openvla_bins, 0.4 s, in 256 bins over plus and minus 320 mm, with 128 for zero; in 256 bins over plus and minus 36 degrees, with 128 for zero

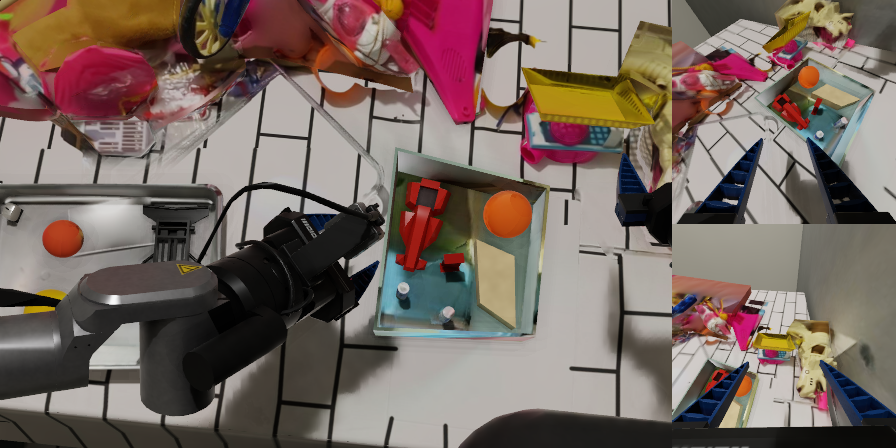R 344 -60 817, -2 -61 79, 100 -3 0, 101. L 19 23 915, 57 -28 77, 57 81 -13, 59. Camera 1005, 0 -27 -96

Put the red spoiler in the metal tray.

128 128 128 128 128 128 255 137 128 128 120 125 146 136
